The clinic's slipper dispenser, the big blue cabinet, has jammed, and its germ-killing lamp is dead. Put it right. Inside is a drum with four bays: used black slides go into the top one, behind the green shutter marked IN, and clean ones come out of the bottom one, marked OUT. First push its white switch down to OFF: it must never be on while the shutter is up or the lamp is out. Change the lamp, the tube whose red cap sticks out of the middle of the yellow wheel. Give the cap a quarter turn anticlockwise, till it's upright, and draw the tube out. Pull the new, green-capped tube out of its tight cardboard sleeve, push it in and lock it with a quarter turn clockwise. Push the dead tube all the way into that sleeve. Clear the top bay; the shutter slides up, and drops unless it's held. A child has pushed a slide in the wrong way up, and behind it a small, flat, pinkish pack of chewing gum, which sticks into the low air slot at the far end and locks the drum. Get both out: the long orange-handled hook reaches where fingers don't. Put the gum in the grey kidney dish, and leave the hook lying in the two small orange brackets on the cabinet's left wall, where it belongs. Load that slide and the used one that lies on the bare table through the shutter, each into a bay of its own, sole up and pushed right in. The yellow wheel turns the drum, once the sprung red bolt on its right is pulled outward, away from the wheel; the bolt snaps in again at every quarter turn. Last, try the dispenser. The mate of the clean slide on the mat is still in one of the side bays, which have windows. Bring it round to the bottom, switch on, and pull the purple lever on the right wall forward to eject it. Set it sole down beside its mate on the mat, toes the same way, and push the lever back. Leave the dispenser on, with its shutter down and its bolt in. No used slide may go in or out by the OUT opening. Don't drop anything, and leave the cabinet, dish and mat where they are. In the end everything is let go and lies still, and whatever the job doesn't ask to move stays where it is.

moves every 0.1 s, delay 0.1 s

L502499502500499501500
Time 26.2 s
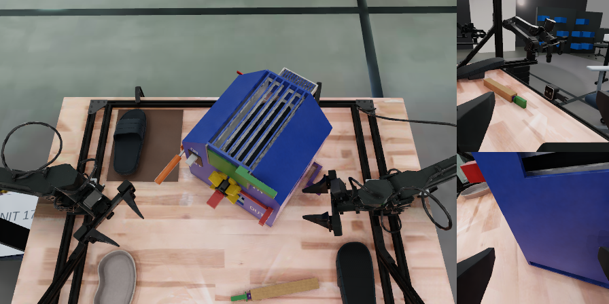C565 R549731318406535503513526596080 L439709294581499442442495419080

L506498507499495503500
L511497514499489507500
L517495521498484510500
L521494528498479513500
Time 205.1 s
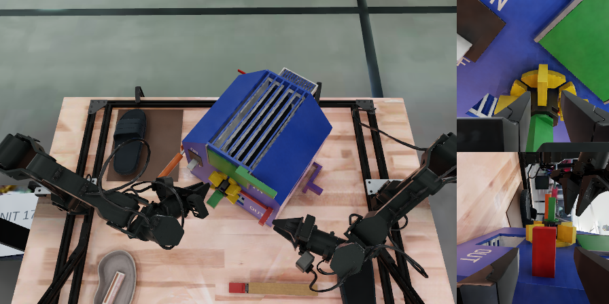C565 R526716301410517541485402508042 L483707325568531567565433465023

hold
hold
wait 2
R495501502 L504502504
R490501505 L508503508
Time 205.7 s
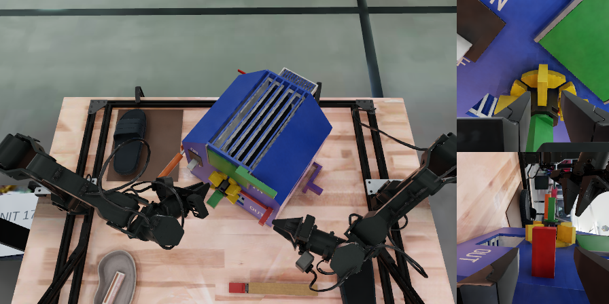C565 R525717301411518541485402509042 L484707325568530567565432465023

R487502506 L510504511
R486502506 L510505510
R486502505 L510505510
R487502506 L509504509
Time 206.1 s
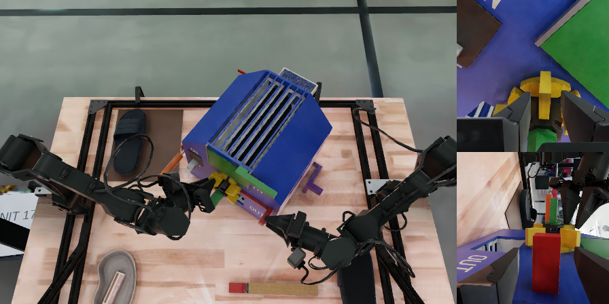C565 R520718304411518541484402509042 L488709329567531567565432466023

R493501503500500500467 L505503506500500500494
R498500500500500500467 L502500502500500500494
R500500499500500500479 L500500500501501500495
R500500500500500500486
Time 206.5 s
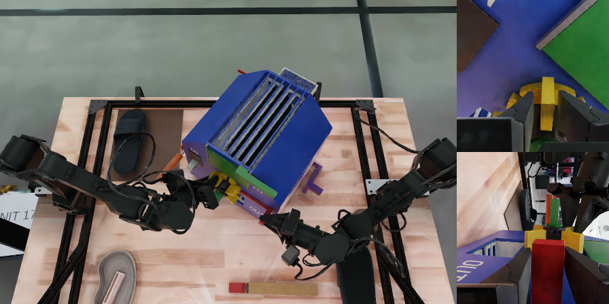C565 R518718305411518541484402508024 L489710331568531567565433465018

R499500500500500500486
R500499499500500500486
R505499496
R510500493
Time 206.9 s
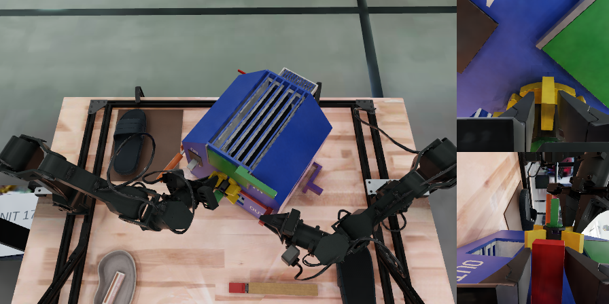C565 R519718304411518542484402508024 L489710331568530567565433464017

R508500495
R503500498
hold
L502497498504502505500
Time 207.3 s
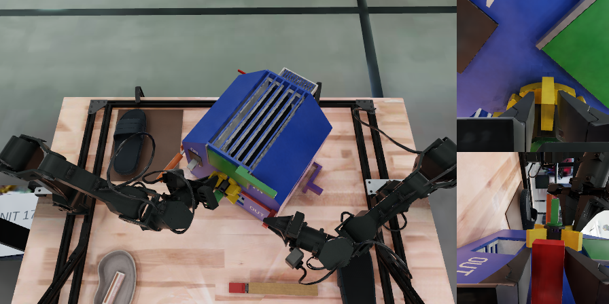C565 R520718303411518541484402509024 L489710331568530567565433464017

L504496497509504510500
L505496496512505512500
L505497496512505512500
L505497496512505512500
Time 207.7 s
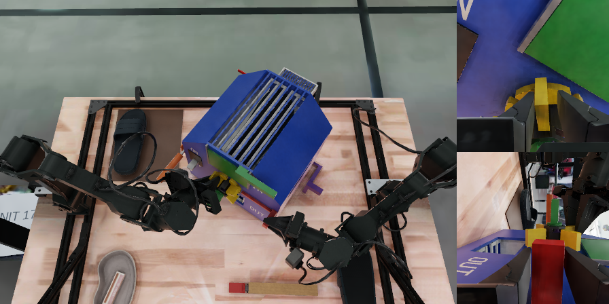C565 R521718303411518541484402509024 L491708330568530567571448452017

L505498496512505512500
L505498497512505512500
L505497497512505512500
L506498496512505512500
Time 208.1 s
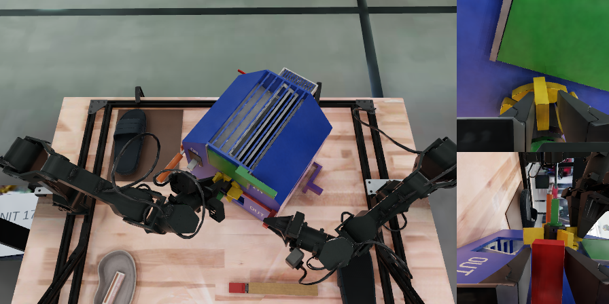C565 R521718303411518541484402509024 L493707328568530567573469440017

L506499495512505512500
L506500496512505512500
L505500496512505513500
R498500500 L506501497512505513500
